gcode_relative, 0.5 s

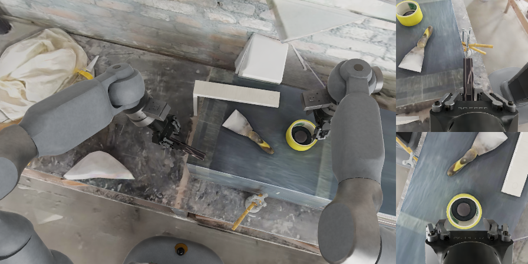R 570 -324 342, 0 0 -100, 94 34 0, 71. L 428 32 339, -13 -48 -87, -97 23 1, 22. Camera 177 -73 1327, 29 7 -95, 22 -97 0

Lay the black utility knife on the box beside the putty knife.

T1 G91 G1 X0.0 Y0.0 Z0.0 A0.0 B0.0 C0.0 S72.1
T2 G91 G1 X8.0 Y-41.2 Z-14.4 A-0.1 B0.0 C0.2 S0.0
